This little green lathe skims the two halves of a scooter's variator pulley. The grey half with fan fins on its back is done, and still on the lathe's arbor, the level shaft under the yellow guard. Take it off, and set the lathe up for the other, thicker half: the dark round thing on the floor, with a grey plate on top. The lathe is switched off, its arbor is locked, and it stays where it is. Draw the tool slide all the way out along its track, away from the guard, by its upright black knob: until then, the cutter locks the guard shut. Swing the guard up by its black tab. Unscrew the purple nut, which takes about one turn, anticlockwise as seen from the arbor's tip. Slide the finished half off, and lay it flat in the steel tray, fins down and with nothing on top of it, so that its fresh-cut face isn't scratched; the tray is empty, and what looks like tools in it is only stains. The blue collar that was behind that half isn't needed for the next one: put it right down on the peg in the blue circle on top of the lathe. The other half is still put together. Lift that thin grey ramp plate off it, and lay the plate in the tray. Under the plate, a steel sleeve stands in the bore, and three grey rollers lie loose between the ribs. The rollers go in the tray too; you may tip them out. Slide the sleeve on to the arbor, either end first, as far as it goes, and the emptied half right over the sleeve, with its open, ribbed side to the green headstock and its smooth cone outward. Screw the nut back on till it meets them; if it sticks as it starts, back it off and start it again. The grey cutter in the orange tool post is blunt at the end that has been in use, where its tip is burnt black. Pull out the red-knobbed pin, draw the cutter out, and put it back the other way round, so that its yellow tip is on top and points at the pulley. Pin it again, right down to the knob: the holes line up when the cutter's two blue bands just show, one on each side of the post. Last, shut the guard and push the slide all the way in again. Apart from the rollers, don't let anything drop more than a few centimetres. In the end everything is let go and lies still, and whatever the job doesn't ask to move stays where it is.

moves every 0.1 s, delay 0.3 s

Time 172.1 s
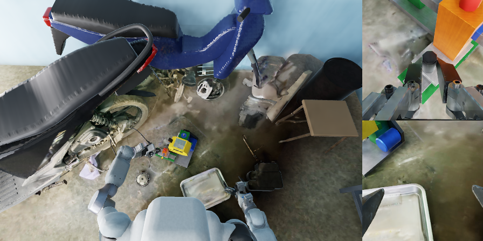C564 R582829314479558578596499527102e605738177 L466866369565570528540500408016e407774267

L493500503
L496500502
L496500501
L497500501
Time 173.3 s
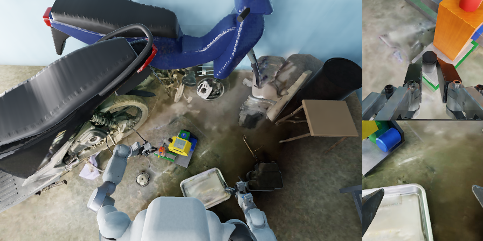C564 R582829314479558578596499527102e605738177 L460866371565570529540500408016e406773269

L499500500500500500529
L499500500500500500529
L500500500500500500521
L503500499500500500505
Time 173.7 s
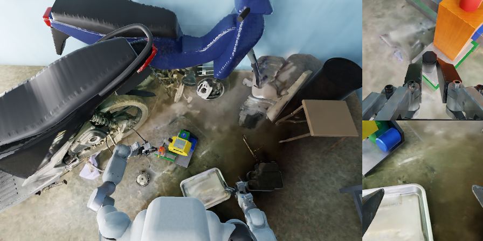C564 R582829314479558578596499527102e605738177 L460866372565570529540500409019e406773269

L504500499
L504500498
L504500498
L499492497
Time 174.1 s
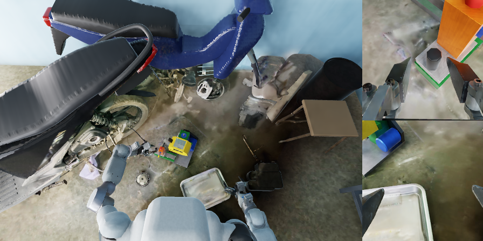C564 R582829314479558578596499527102e605738177 L459866372564571530541501409043e406772269

L495484496
L496471502500509502509
L501462507500517505509
L500500500500500500506
L500500500500500500500
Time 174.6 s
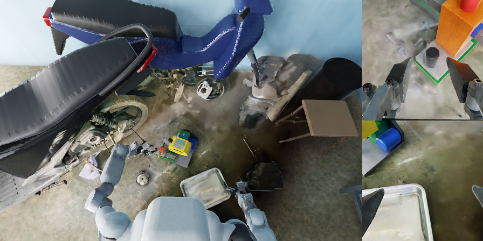C564 R582829314479558578596499527102e605738177 L457863372564571530541501409044e404772268

L500510500
L502509496
L504504496
L502501498
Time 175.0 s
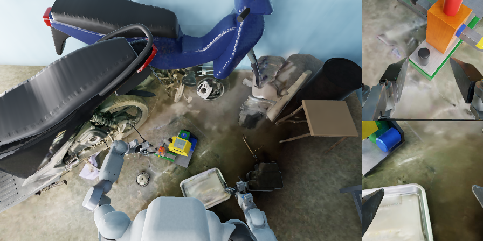C564 R582829314479558578596499527102e605738177 L456861369564574521532499405051e402769270

L502501498
R493500505499498499460 L501497491502498499494
R487499511498496499460 L500493485503496499494
R472496523498491498461 L499491478504494499500
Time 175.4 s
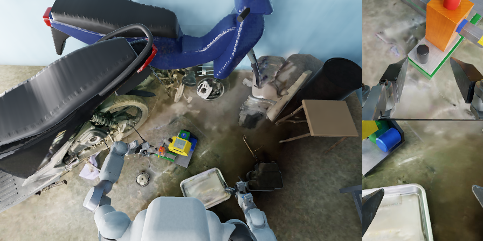C564 R582829314479558578596499527102e605739178 L457862368564574521532499405051e402770269

R462496531497488496480 L502487479506493498500
R454493538496486495492 L505486473507492498500
R450493541495485495500 L508485472508491499500
R448492544496484496500 L517483466510488498500
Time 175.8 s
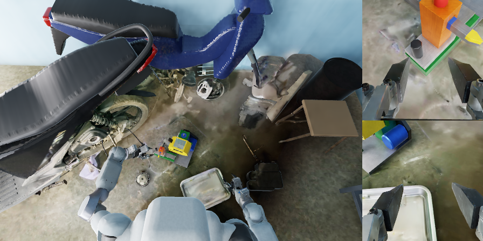C564 R575829320475563574594497535057e609742185 L455859364562572531540504408046e397771257

R448492543496484496500 L524481462512485497500
R451494543495484495500e509522579 L534486460512484495500
R451494543495484495500e504517584 L541488468512482493500
R454496542495485494500 L548495480509482491500
